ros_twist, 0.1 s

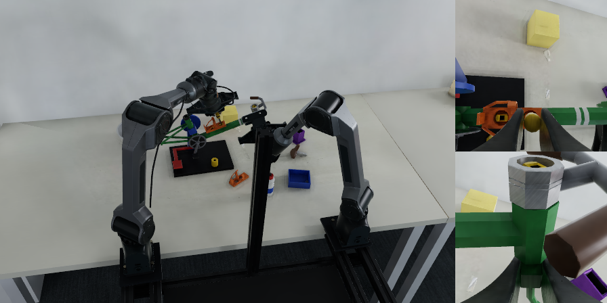R 401 -124 133, 94 -14 -31, -4 -95 32, 16. L 404 29 206, 53 -24 -81, 1 -96 29, 12. Camera -688 184 1000, 74 -13 -66, -16 -99 2

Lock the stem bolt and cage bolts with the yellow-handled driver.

right_twist: {linear: {x: 0.000, y: 0.000, z: 0.000}, angular: {x: 0.00, y: 0.00, z: 0.00}}
right_gripper: {position: 0.000}
left_twist: {linear: {x: 0.000, y: 0.000, z: 0.000}, angular: {x: -0.03, y: -0.07, z: -0.08}}
left_gripper: {position: 0.000}
